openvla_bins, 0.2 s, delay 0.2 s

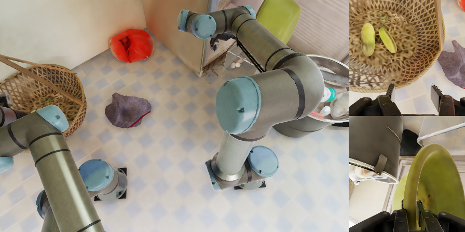R 329 -329 872, 96 10 27, -10 -75 66, 17. L -493 34 780, 2 12 99, 91 -41 3, 59. Camera 991, -2 -46 -89

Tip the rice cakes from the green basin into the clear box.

127 128 127 127 130 128 0 128 128 128 128 128 128 171
